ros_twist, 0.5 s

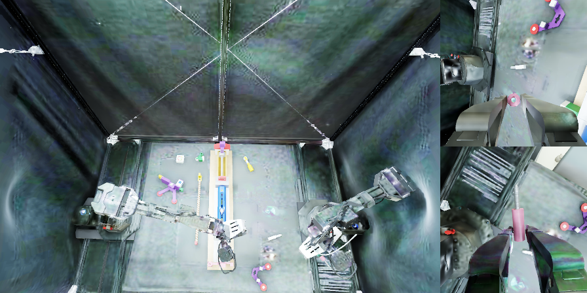R -142 -358 257, -35 -26 -90, -52 85 -4, 12. L -70 -103 179, -6 -72 -69, -16 69 -71, 16. Camera -208 17 1216, 45 -1 -89, 2 -100 2

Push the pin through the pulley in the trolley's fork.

right_twist: {linear: {x: 0.009, y: 0.008, z: 0.049}, angular: {x: -0.12, y: 0.07, z: -0.71}}
right_gripper: {position: 0.000}
left_twist: {linear: {x: 0.036, y: 0.040, z: 0.004}, angular: {x: -0.11, y: -0.53, z: -0.44}}
left_gripper: {position: 0.000}
